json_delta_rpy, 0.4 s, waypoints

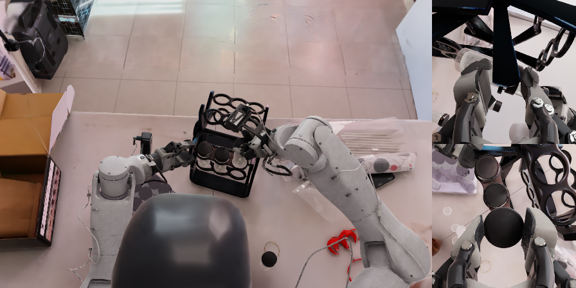R 507 -117 368, 37 57 -74, 84 -55 0, 46. L 537 33 271, 56 -77 -31, 37 -10 92, 32. Camera 18 -44 1241, 49 0 -87, 3 -100 2

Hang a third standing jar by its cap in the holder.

{"right": {"position": {"x": -0.5, "y": -1.0, "z": -15.7}, "rotation": {"roll": -0.3, "pitch": -0.2, "yaw": -0.6}, "grip": 0.27}, "left": {"position": {"x": -0.1, "y": 0.2, "z": -0.5}, "rotation": {"roll": -0.3, "pitch": -0.4, "yaw": 0.0}, "grip": 0.13}}
